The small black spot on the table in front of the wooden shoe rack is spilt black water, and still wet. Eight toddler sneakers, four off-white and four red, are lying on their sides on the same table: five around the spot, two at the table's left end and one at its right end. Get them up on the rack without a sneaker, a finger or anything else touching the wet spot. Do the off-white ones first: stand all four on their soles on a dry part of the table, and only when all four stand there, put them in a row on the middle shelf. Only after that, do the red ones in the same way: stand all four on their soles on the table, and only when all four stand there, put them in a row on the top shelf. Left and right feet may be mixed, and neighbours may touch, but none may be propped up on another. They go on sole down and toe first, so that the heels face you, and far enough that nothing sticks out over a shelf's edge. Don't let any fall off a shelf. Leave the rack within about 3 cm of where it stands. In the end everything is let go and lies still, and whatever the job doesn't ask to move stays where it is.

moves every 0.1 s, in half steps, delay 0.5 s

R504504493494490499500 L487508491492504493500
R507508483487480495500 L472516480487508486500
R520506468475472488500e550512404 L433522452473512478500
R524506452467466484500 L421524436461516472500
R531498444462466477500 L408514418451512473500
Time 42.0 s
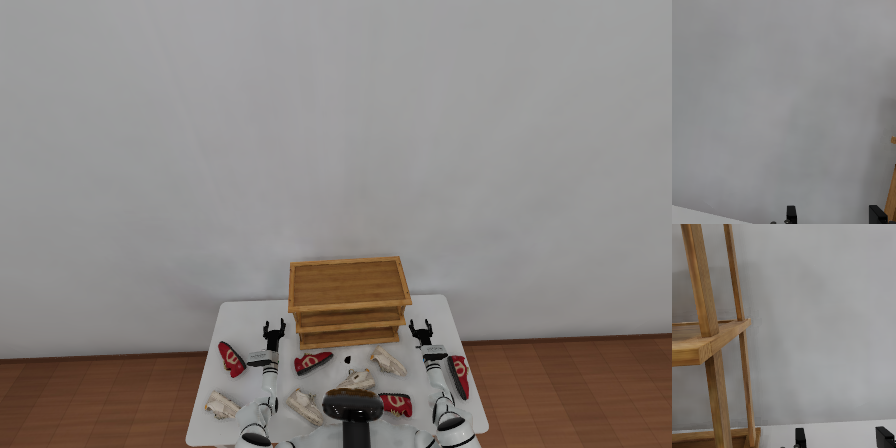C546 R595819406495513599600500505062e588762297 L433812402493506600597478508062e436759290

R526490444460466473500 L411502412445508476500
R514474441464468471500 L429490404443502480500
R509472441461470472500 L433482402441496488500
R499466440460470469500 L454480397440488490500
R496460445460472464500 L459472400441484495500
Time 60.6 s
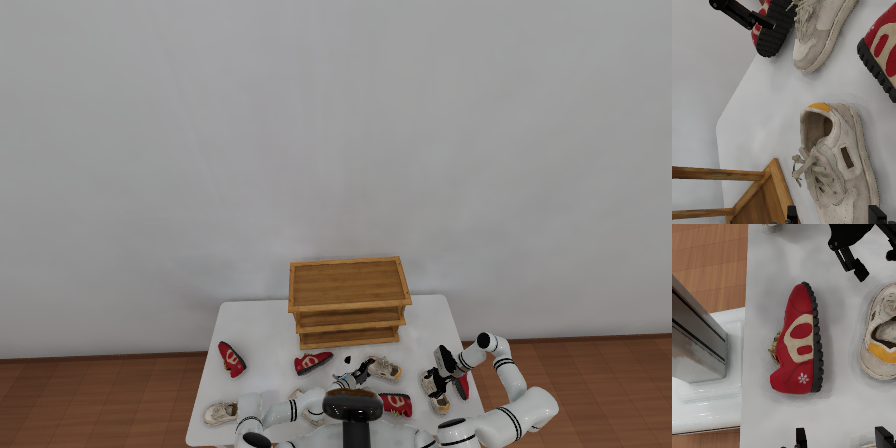C546 R588814337449586493503510599061e627727293 L535821355559560554479576438061e437757298

R459552521504524518500 L442500473450442486500
R462536520504512509500 L444498469450440486500e508500507
R469530515 L444498469450440486500e507494516
R484516509 L446494473454442488500
R494504503 L447496468455440491500
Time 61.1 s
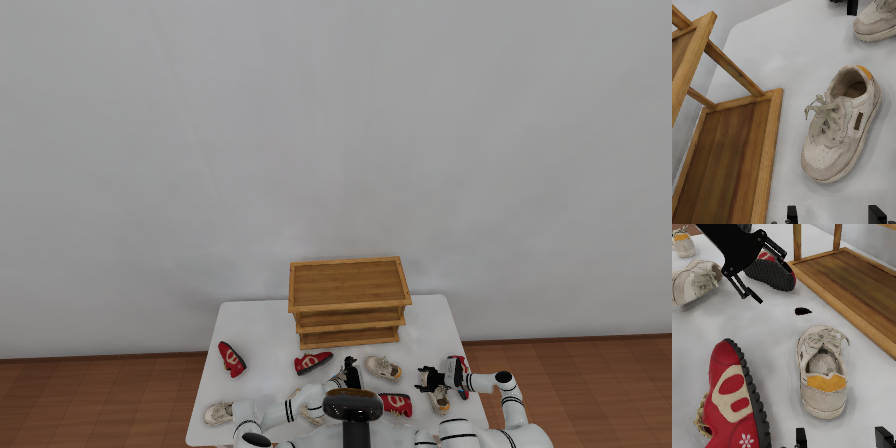C546 R581825346430565530540500592061e622742280 L519819353538577551530541414061e436758295

L453494465453440490500e505490523
L454492463453440490500e493482530
L446490470455442494500
L448492467455440494500
L452494462454440493500
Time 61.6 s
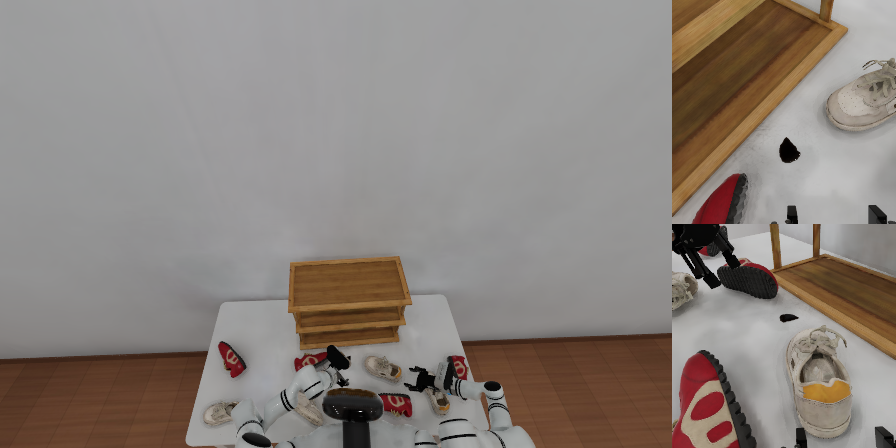C546 R575830349430562535545500589061e616749280 L503818346525592531579499439061e439759296

L455494462454440493500e477482517
L457494462453440495500e466478516
L448492469455440496500
L450496466455438496500
L451500460453438495500
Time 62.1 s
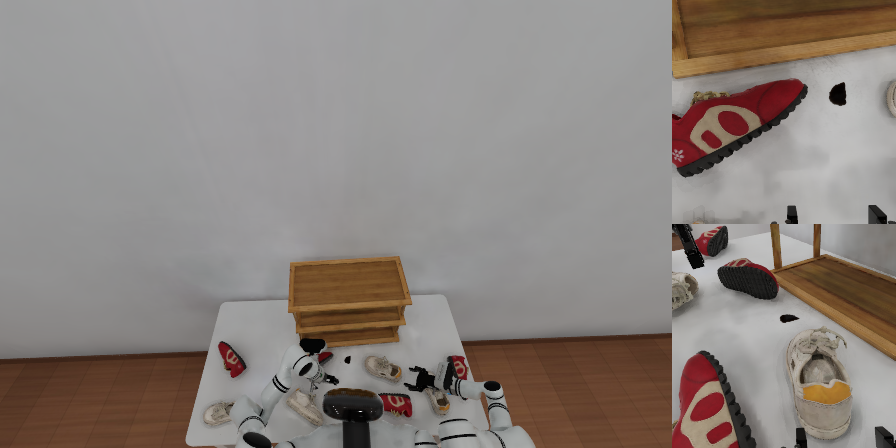C546 R575830349430562535545500590061e616749280 L491816338524597504597476499061e439757299

L454502459453440495500e457488488
L456502460453440495500e451484485
L465512469462450498500
L481522469471462498500
L502524476483480498500
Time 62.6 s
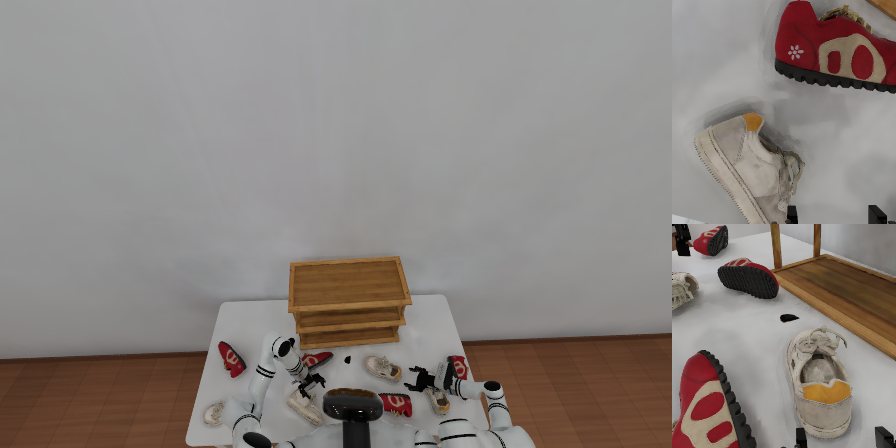C546 R575830349430562535545500590061e616749280 L480814329535592481577484562061e433755299

L511526483492492498500
L509516491e495502493
L501506494e491498495
hold
hold
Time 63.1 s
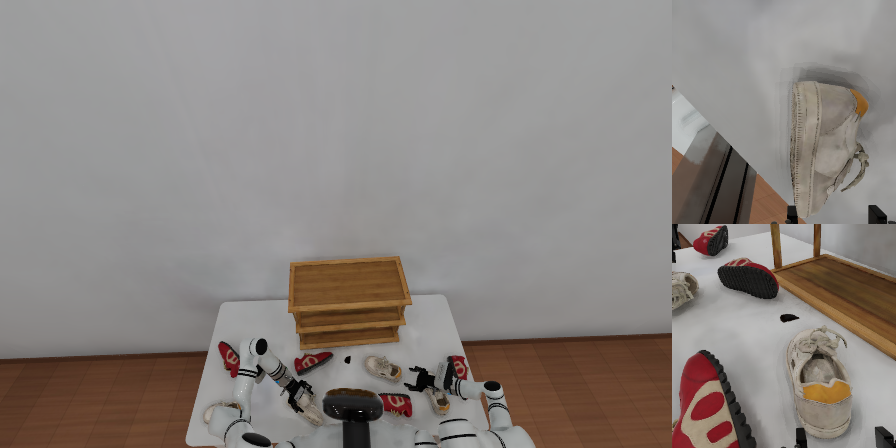C546 R575830349430562535545500590061e616749280 L474818321548583470546505588061e427754295

hold
L503506495500502500500
L509510489500504500500
L513520484500504500500
L518526485500504500500
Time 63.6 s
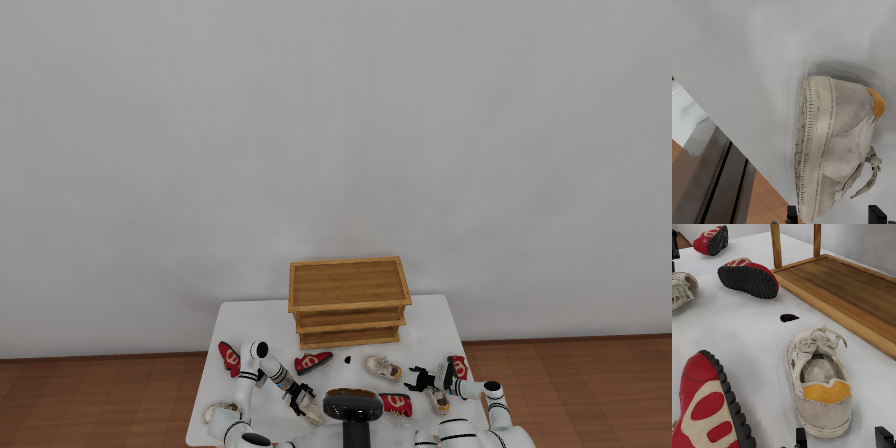C546 R575830349430562535545500590061e616749280 L475820320548582470546505589061e427755294

L519528486
L518530487
L516528488
L515524490
L511516492
L508512493e494498499
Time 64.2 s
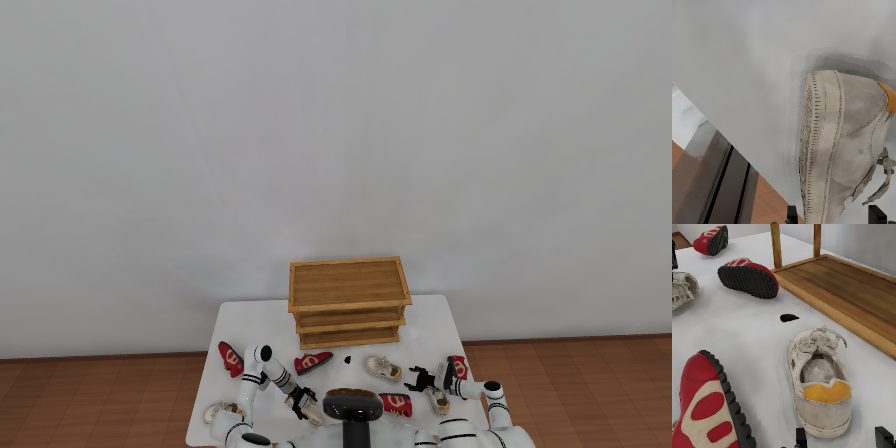C546 R575830349430562535545500590061e616749280 L478825317548582469548505588061e429757292

L505508496500502500460e491496500
L497502501500500500460
L498500499500500500460
L498500499500500500460
L498498499500500500460
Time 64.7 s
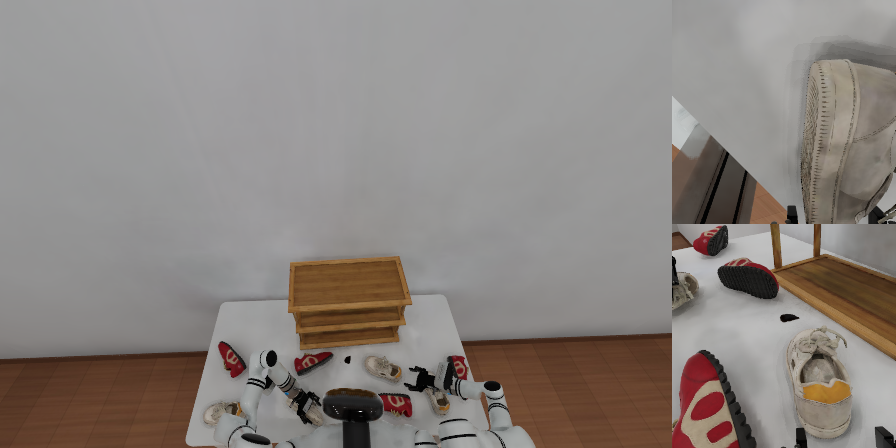C546 R575830349430562535545500590061e616749280 L482830315547582469548505587061e431758290

L500498500500502500460
hold
hold
hold
hold
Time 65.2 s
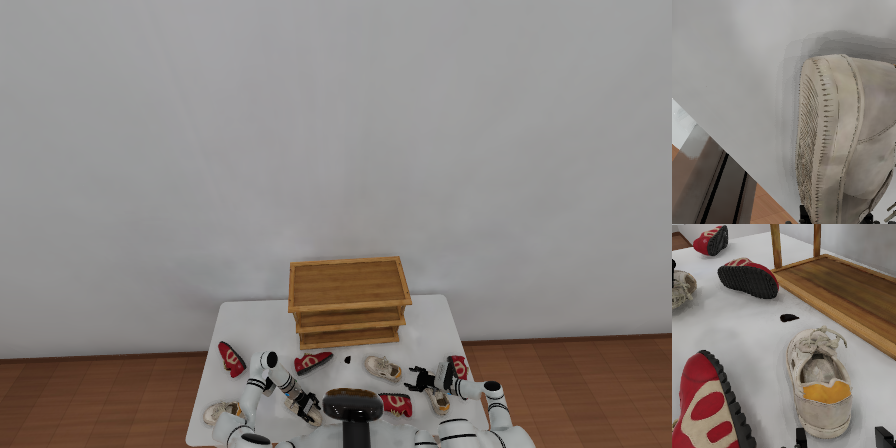C546 R575830349430562535545500590061e616749280 L482831315548582469548505588041e430758290

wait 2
L500486500502498501490
L502472501
L505456512512490502490
L511442522524484502490
L513444530538476502490
L515452538546468503490
L516468541552464497490e502514376
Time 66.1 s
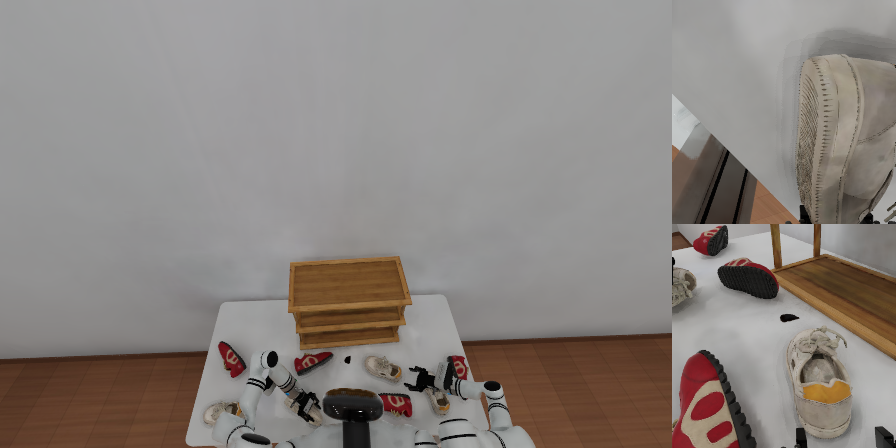C546 R575830349430562535545500590061e616749280 L482828315547583469548505588041e430758288

L516480541552464492490e517504352
L502496538550462491490
L501506535550464489490
L497518526543464487490e561452348
L491526520539464487490e538444389
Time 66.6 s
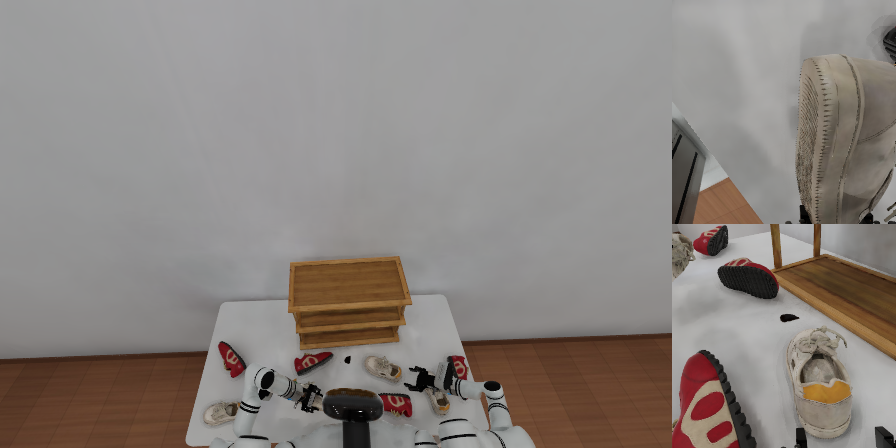C546 R575830349430562535545500590061e616749280 L487814325549586511528472592041e431760269

L487534511533468493490
L489534508527470492490
L492530507522476494490
L485530506520480497490
L492528507514488499490
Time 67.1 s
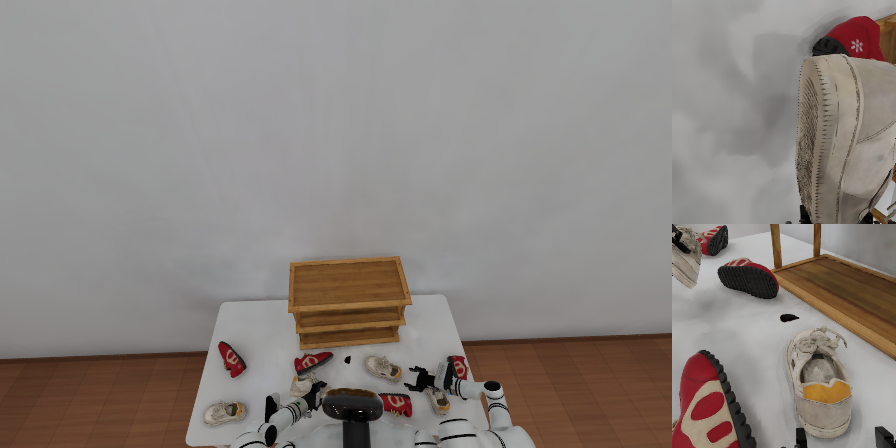C546 R575830349430562535545500590061e616749280 L490816333548565560500432573041e439756236

L489530508508494502490
L495518509506498501490
L501512507
L499502506
L501498503
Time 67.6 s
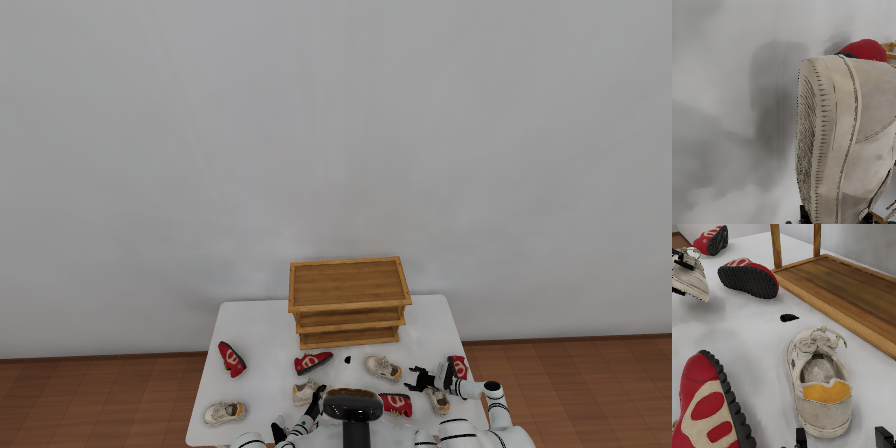C546 R575830349430562535545500590061e616749280 L490825334537550578484421559041e435752232

L501496503
L500496504
L500496504
L501496503
L501496503
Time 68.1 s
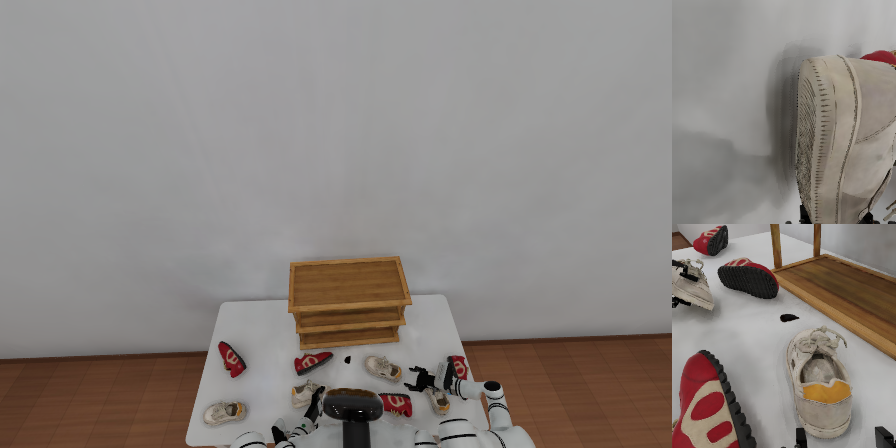C546 R575830349430562535545500590061e616749280 L489829334537549579483420557041e432754237

L501496503
L501496503
L501496503
L499496502
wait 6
L500502500500500500514
L501502498500500500506
L501506494500500500515
L503510490500500500509
L504508480499500502511
L506504472499500502507
L507500458
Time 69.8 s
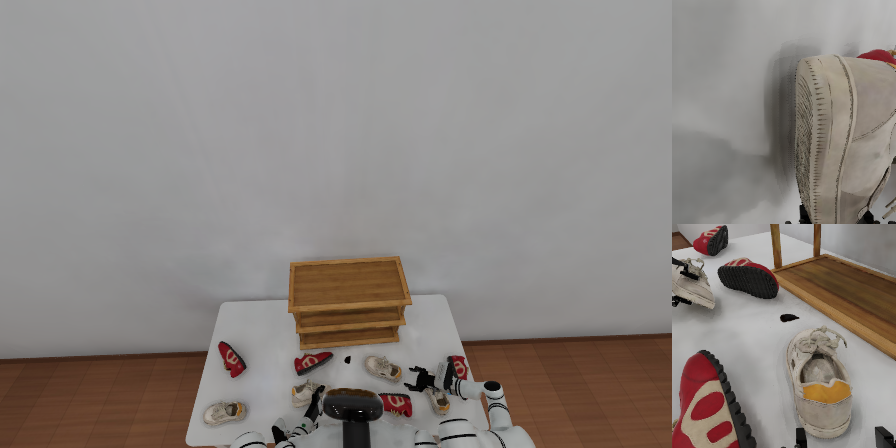C546 R575830349430562535545500590061e616749280 L489828335536548580483419556048e432754237

L505496453
L503478454502502501500
L501458457503504504500
L485448465510516515500
L476448464518528521500
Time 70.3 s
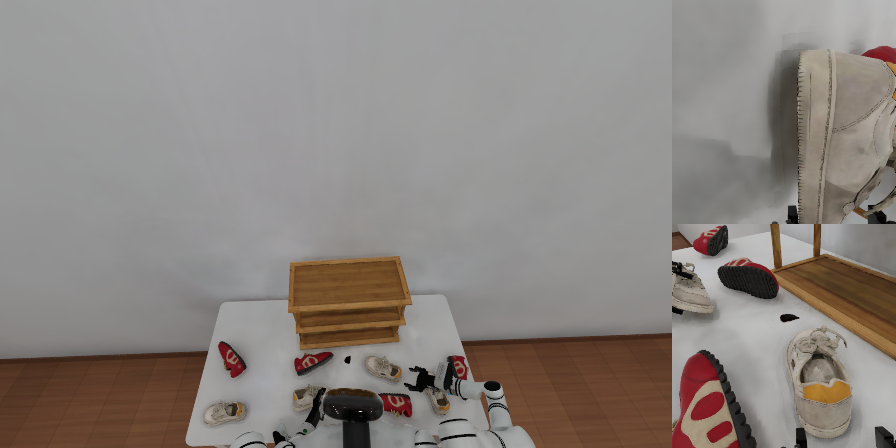C546 R575830349430562535545500590061e616749280 L491829329536548580483419556061e432752234

L459456471532540533500
L451462473539550542500
L445470479539554545500
L444476481542554544500
L442482489542556544500
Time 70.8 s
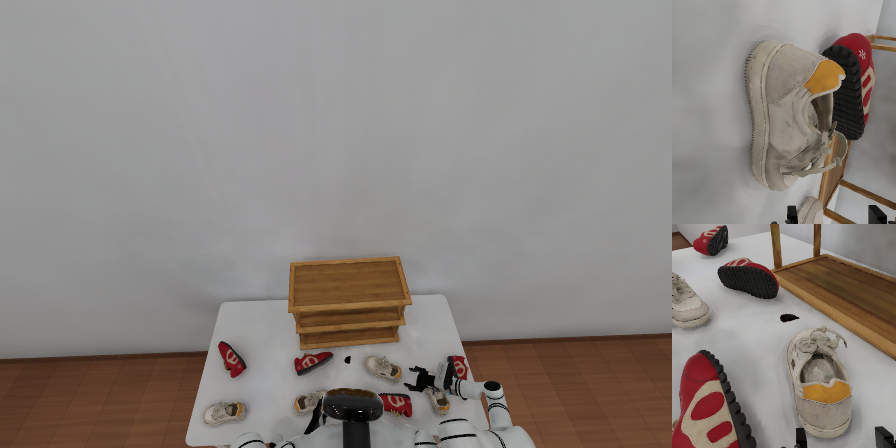C546 R575830349430562535545500590061e616749280 L490817319541544580496414550061e425744231

L442486493540556543500
L440494501543554542500
L439502507543554542500
L444508515541554541500
L445514518541556541500
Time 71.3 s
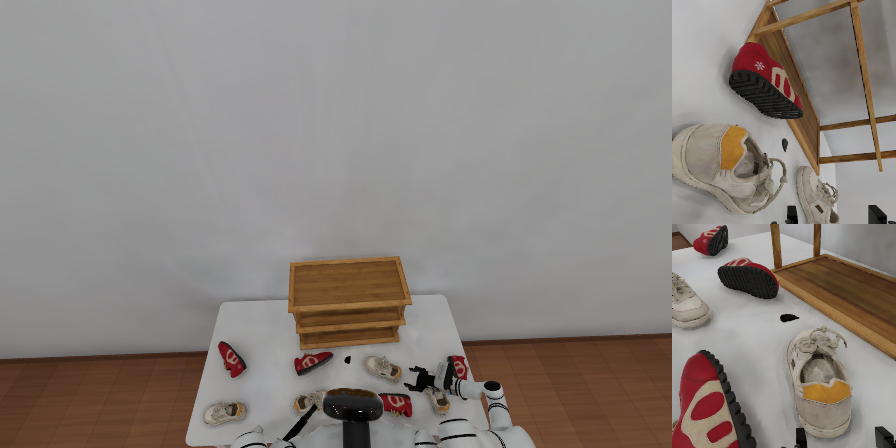C546 R575830349430562535545500590061e616749280 L478809314562535570543410506061e406733243

L447524521541556541500
L449528527540556540500e498504563
L456534530539556537500e504512564
L461542524539556537500
L470546529538552535500
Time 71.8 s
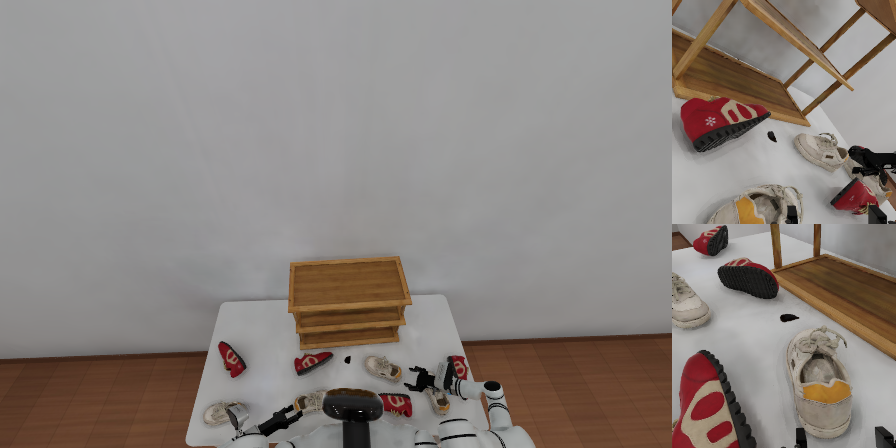C546 R575830349430562535545500590061e616749280 L463809315579538548561439449061e397727260

L474548531535550533500
L497548526524536522500
L519548524516522513500
L526542514506510506500
L525532512
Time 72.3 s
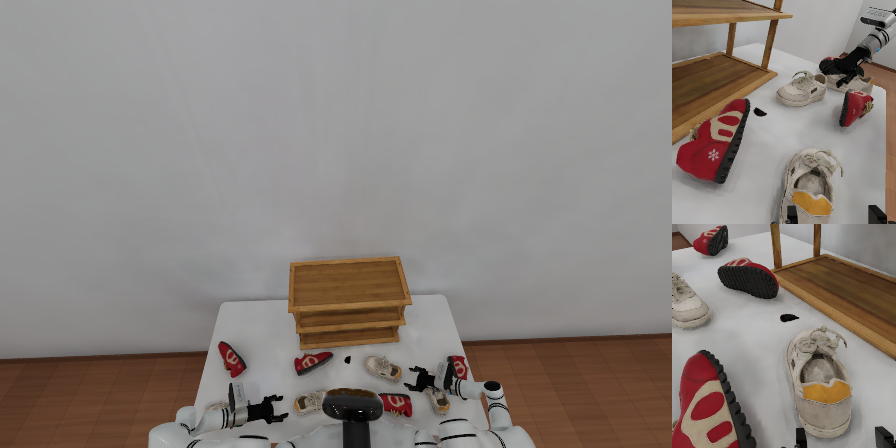C546 R575830349430562535545500590061e616749280 L451819321581555523537485408061e397729276

L515518506
L505506503
L498502504
L498502504
L498502504
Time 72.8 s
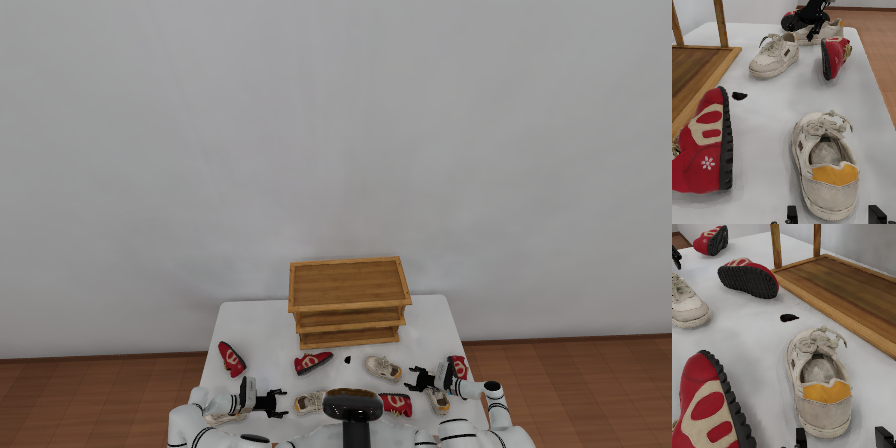C546 R575830349430562535545500590061e616749280 L454830325578561515520499402061e402734285

L498502504
L498502504
L498502504
L498502504
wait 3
R491502500 L503502495
R483502502500498500500 L507502488502496501500
R469506506 L519504486500494500500
R463508514 L526506489500492500500
R456506517 L536506501
R459506516 L536506506
R465504515 L535506508
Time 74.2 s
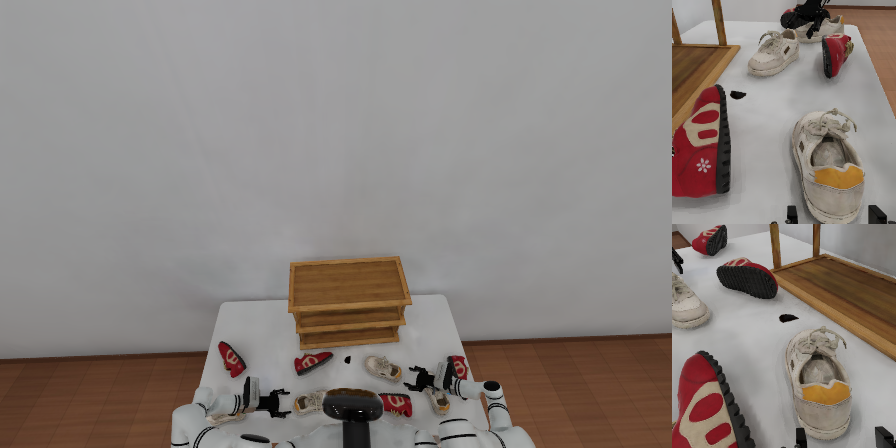C546 R574831349430562535544500590061e616749280 L456831324577561516520500402061e402736285

R471504511 L533504507
R479504509 L523504504
R485504506 L517502502
R491502504500500500460 L509502500498500499460
R496500500500500500460 L504500500498500499460
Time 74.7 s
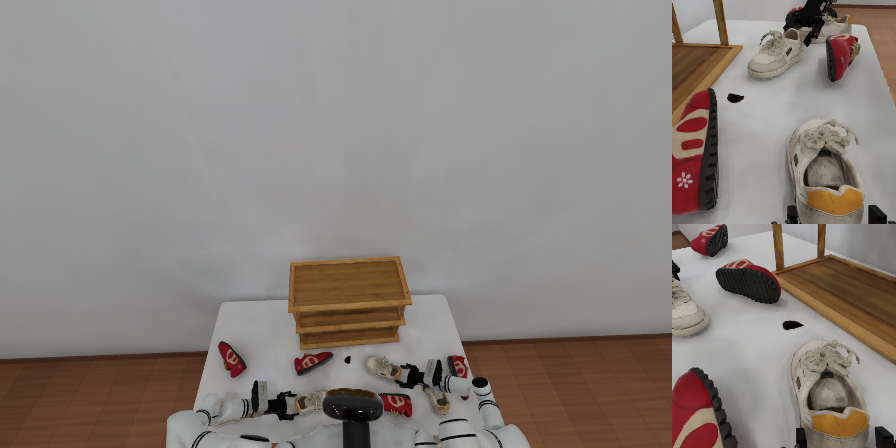C546 R565832353430562534544500590061e614751281 L464833324577561519524501403061e401735282

R497500501500500500460 L502500501500500500460
R498500499499500502460 L502500501500500500460
R498500499499498502460 L500500500500500500460
hold
hold
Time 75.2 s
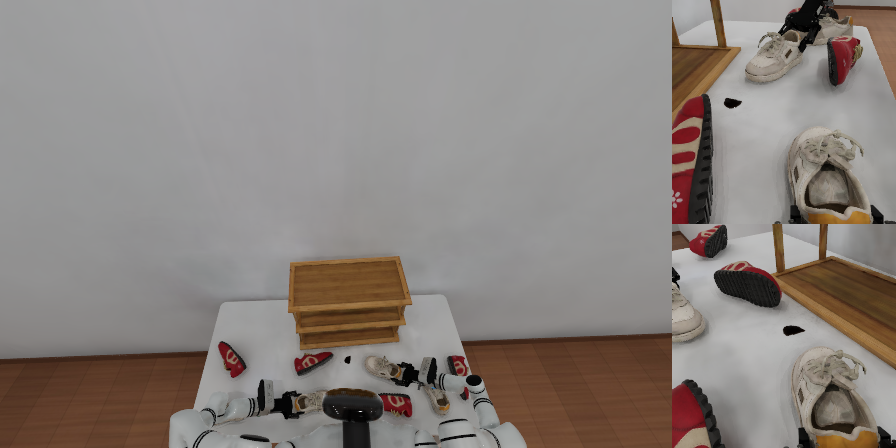C546 R563833355430562535544500590057e613752282 L467833325577561519524500403056e402736283

hold
hold
hold
hold
L502486501
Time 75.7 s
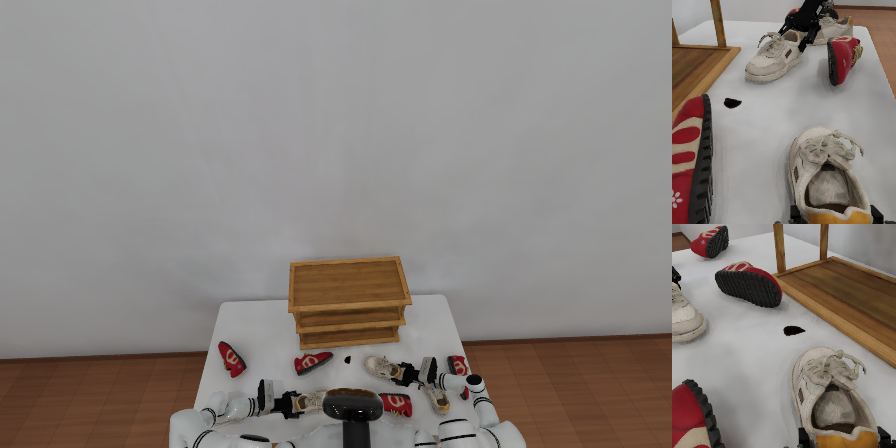C546 R563833355429562534543500590057e613752283 L467833325577561519524500403056e402735283

L504472502
L513444514499492497490
L520424527500486496490
L530402544503478495490
L537394557503470495490
L544388561502466492490
L544392561500466491490
L546394566500464491490
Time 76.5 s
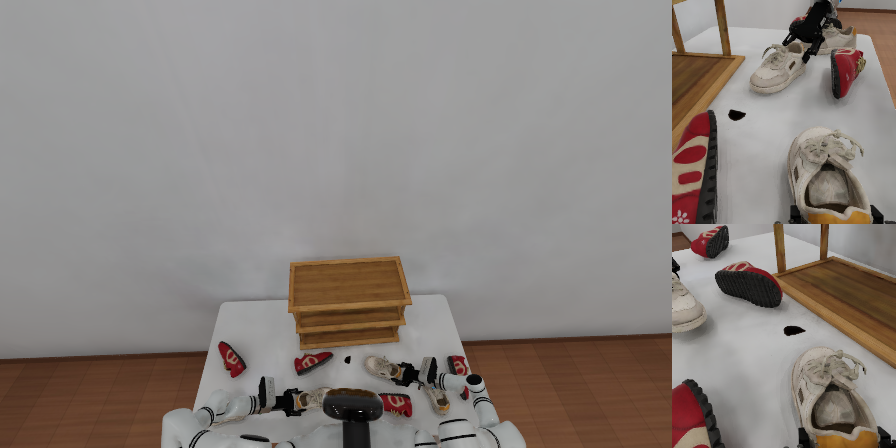C546 R563833355429562534543500590057e613752283 L471823328577560522528500404056e398729281

L547396572502464492490
L548406579501462494490
L548416588501458494490
L549434593500456496490
L551450594497456496490
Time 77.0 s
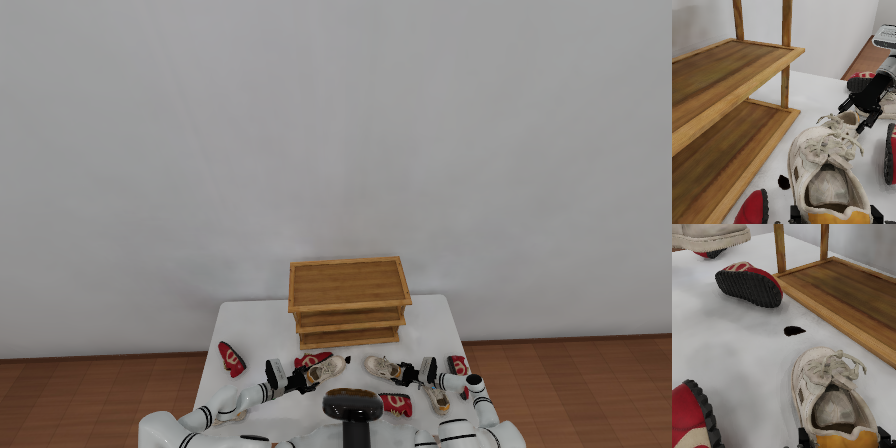C546 R562833355429562534543500590057e613752283 L483795345571554546555498417056e394719280

L553466595495454497490
L556478593494452499490e652586622
L556500588492448502490e685570608
L562516582489446503490
L557522570491452504490
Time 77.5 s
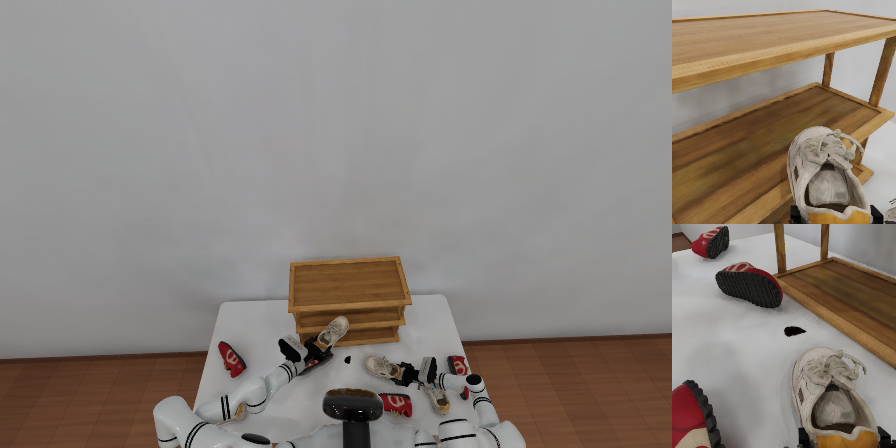C546 R562833355429562534543500590057e613752283 L492777369547553571585496447056e405727294

L553528557493460505490
L536530534495474504490
L526524514498488504490
L512518507e519482511
L507512504e500480512
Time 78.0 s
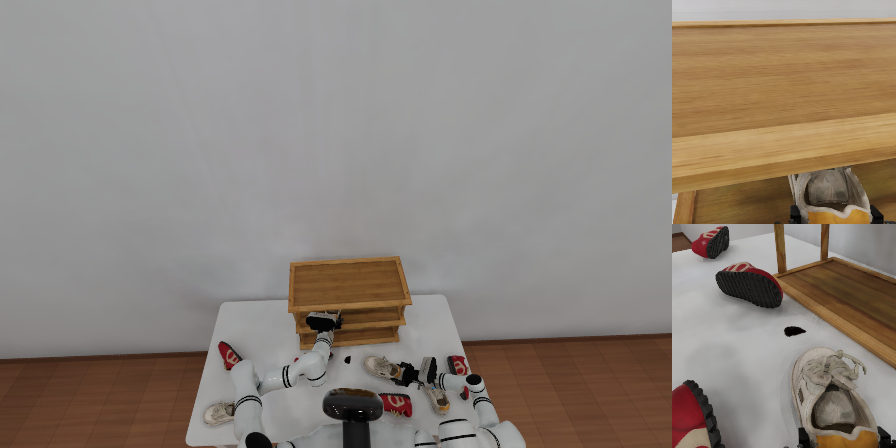C546 R562833354429562534543500590057e613752283 L500778394505559580600498495056e441740318

L502502505
L498498504
hold
hold
hold
